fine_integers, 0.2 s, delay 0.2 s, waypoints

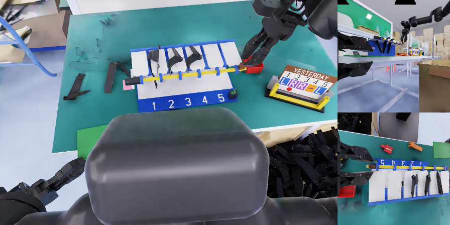R 530 -307 186, -3 34 -94, 100 7 0, 28. L 266 285 1, 62 -78 -1, -1 1 -100, 29. Camera 5 4 775, 50 -4 -87, -7 -100 0
53031,-30674,18576,-19508,-20991,-3421,2840,26590,28515,122,-6442,18488,-18266,2865

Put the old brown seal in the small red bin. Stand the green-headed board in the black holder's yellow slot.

52893,-30151,17400,-19625,-20894,-3364,2954,27248,27417,253,-6546,18430,-18460,2787
